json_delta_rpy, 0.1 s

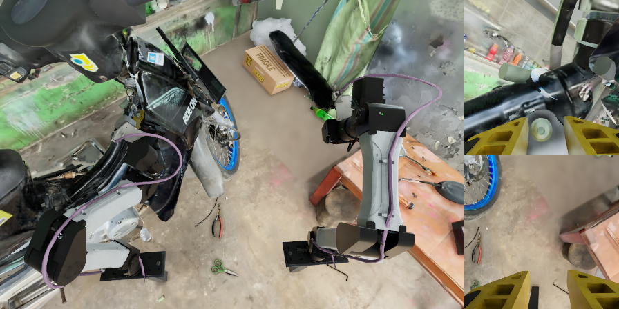R 275 -352 304, 48 -2 -88, 1 -100 3, 27. L 386 231 311, 94 31 14, 19 -81 55, 27. Camera -139 -36 908, 52 -2 -85, -7 -100 -2

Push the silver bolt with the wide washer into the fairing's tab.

{"right": {"grip": 0.30}, "left": {"position": {"x": 0.0, "y": 0.5, "z": -0.3}, "rotation": {"roll": 0.0, "pitch": 0.1, "yaw": 0.2}, "grip": 0.31}}
